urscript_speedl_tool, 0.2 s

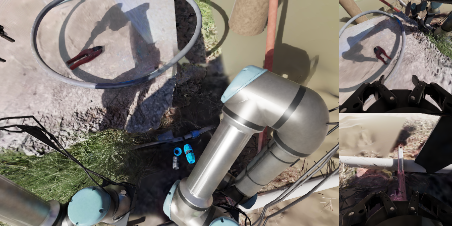R 174 1020 44, 15 89 -43, -94 0 -34, 67. L -698 472 519, 34 94 8, -17 14 -97, 88. Camera 1033, -10 90 41, 99 11 0

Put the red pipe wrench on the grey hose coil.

speedl(in_tool([-0.002, 0.000, 0.001, 0.00, 0.00, 0.00]), a=5) # right
rq_move(182) # right
speedl(in_tool([0.000, 0.000, 0.000, 0.00, 0.00, 0.00]), a=5) # left
rq_move(0) # left
